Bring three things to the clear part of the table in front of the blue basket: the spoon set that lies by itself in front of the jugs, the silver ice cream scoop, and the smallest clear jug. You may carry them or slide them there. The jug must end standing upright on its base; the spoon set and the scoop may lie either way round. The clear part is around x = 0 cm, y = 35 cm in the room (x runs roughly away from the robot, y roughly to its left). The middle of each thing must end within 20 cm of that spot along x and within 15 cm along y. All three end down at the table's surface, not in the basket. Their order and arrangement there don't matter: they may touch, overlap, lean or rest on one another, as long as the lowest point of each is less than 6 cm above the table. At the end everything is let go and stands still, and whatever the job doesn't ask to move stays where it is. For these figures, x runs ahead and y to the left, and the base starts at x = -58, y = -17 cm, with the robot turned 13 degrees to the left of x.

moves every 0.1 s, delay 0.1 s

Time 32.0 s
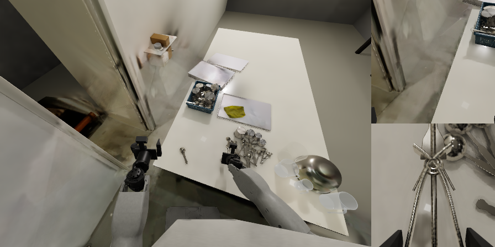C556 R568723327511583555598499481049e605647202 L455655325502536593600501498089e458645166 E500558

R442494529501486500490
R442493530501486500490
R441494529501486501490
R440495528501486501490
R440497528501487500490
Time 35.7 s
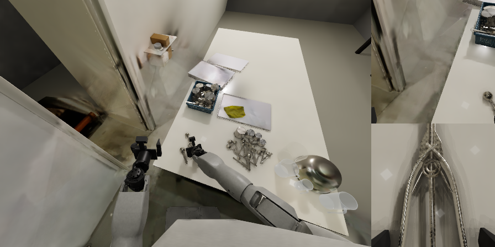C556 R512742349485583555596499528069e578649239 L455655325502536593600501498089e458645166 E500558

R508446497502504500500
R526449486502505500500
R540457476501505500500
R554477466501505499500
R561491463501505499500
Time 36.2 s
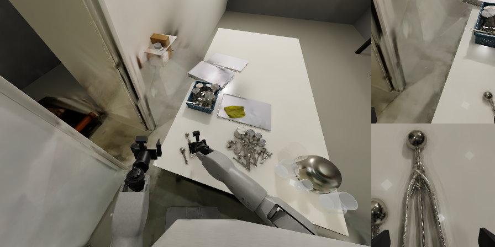C556 R520716345488580559598500520069e590650228 L455655325502536593600501498089e458645166 E500558

R564501460500505499505
R564501461500504499505e552483461
R564499463500504499500e552479464
R564497464501504499500
R565496466502505499500
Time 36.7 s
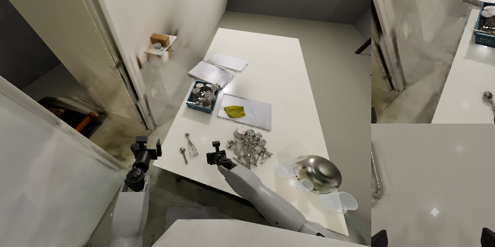C556 R553715326494579561599499512073e615643207 L455655325502536593600501498089e458645166 E500558

R562498463501505499500
R559500459500504499500
R558499460500503499500
R560498462500503499500
R562497463500504499500
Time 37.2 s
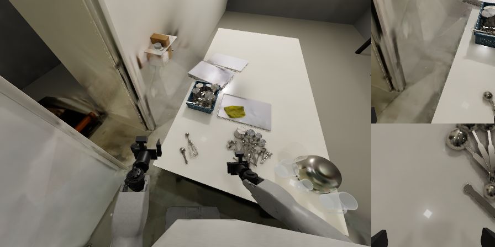C556 R579715311498578563600499504073e633631192 L455655325502536593600501498089e458645166 E500558

R561497462500504499505
R558498462500504499505
R536499473
R535499474500502499500
R522497485
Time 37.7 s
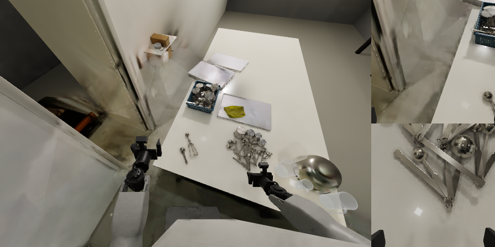C556 R605714296503577564600498498077e648613181 L455655325502536593600501498089e458645166 E500558

R533497478500502499500
R527498483
R539497477500502499500
R549496471501503500500
R561496463501504499500
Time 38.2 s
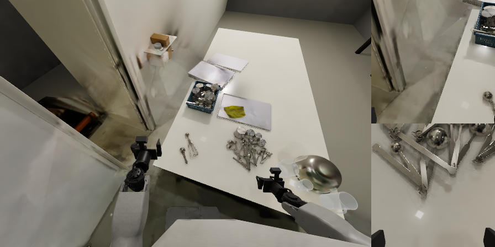C556 R618712289504575566600500494077e655602178 L455655325502536593600501498089e458645166 E500558

R568499455499504498500e530442504
R571499457500505499500e529442512
R576499459500504498500e528443518
R579500468500504498505e523452521
R576503474500504498505e518463522
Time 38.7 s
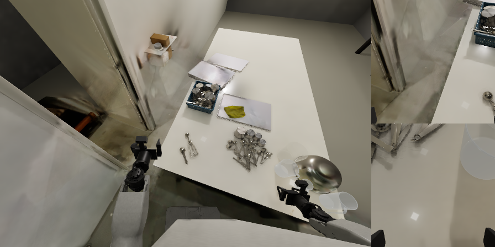C556 R644712273508574566599501486078e664584179 L455655325502536593600501498089e458645166 E500558

R567505483500503497500
R554505493501503498500
R549507499501504499500e502500509
R546509501501504500500e501505511
R539506508
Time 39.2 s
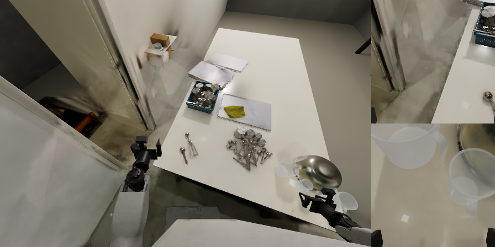C556 R673717265513575565598500480081e668577184 L455655325502536593600501498089e458645166 E500558

R536499516503502498500
R516497512
R503499503e501498506
R497501499e502496506
hold
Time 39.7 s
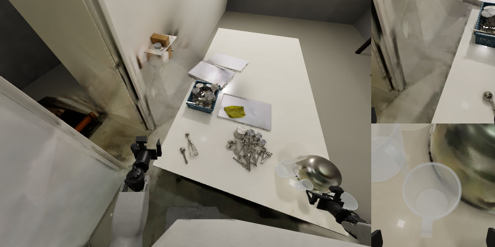C556 R685718267516573566598499478081e668579186 L455655325502536593600501498089e458645166 E500558

R501494507
R501494506
R501497501
hold
R499500498
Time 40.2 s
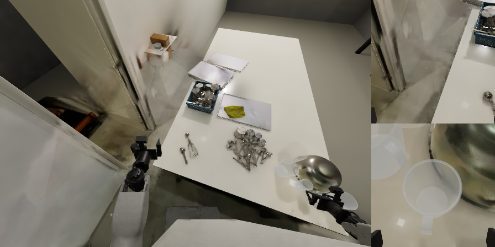C556 R685718268516573567598499478081e668579187 L455655325502536593600501498089e458645166 E500558

R499500498
hold
hold
R500498501
R500505506
R501512512
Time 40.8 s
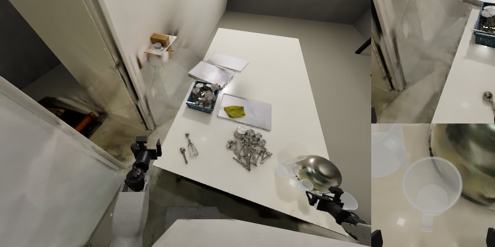C556 R684718269515573567598499479081e667582187 L455655325502536593600501498089e458645166 E500558

R500517518
R502520517
R501519517
R502516518
R503514517
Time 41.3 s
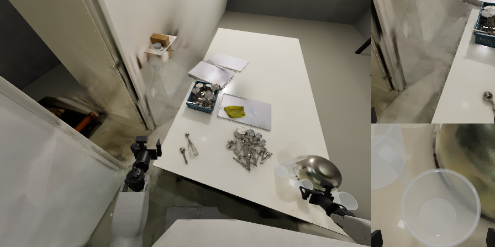C556 R685727277515572567598500479081e662594186 L455655325502536593600501498089e458645166 E500558

R504514516
R502514514
R501513513
R500508508499501500470
R500502503499501500470
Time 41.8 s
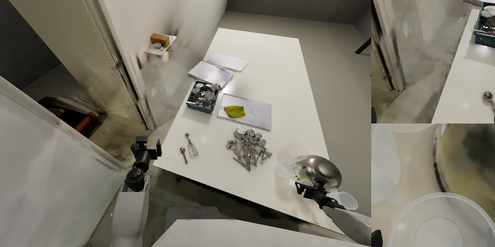C556 R686733283515572567598500478075e657603188 L455655325502536593600501498089e458645166 E500558

R500500500500500500482
R501500498500500500491
R501500498499500500491
R501499498499500500492
R500492498
R499485497
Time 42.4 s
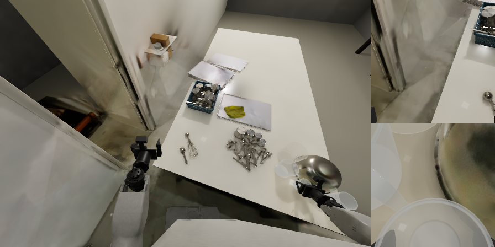C556 R686734284516572567597500478060e657604188 L455655325502536593600501498089e458645166 E500558

R500479488
R500474484
R499471475
R497471468
R496476471e520453508
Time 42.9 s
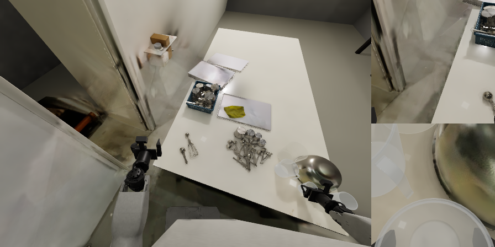C556 R685725276516573567597500477060e663591186 L455655325502536593600501498089e458645166 E500558

R496479475e518457514
R499485487
R501492498
R501496504
R500498502
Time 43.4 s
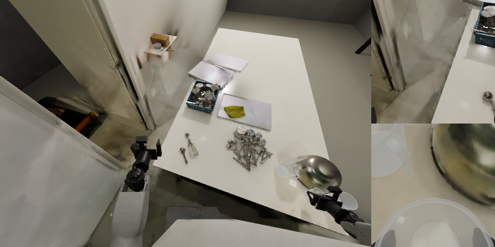C556 R684718268516574566598499478060e669578189 L455655325502536593600501498089e458645166 E500558

R500498501
R500498501
R500498501
R500498501
R500498501
R501498501
R501498501
hold
R499498500
hold
R501498500
R490498501500499500490
R478497502500498500490
R457496504500496501490
R444496506500495501490
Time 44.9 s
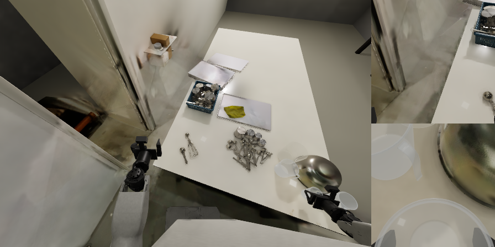C556 R679718270516573566598499478060e669579189 L455655325502536593600501498089e458645166 E500558

R435496509500495501490e500502506
R433496515500495501490e498508505
R432493526500494501490
R433491535502494501490
R437494536502495501490
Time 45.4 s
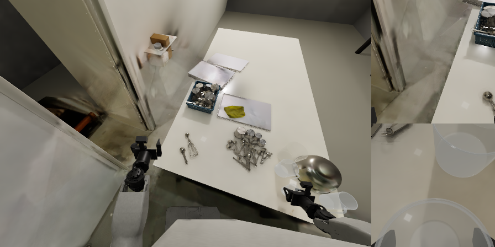C556 R649717276510573567599498488060e667583190 L455655325502536593600501498089e458645166 E500558

R438498534500496502490
R439499537500495502490
R442497544501495501490
R445496548501496501490
R445496549501496502490
